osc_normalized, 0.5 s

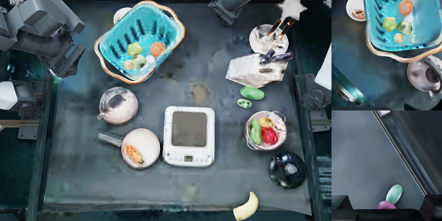R 322 -203 18, 31 27 -91, 83 -55 12, 36. L 79 299 171, 27 -30 -91, -76 -65 0, 62. Camera -233 30 801, 27 -1 -96, -3 -100 0

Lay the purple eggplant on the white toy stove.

[-0.366, 0.127, 0.569, 0.049, -0.029, -0.061, 1.00, 0.000, 0.000, 0.000, 0.000, 0.000, 0.000, -0.67]
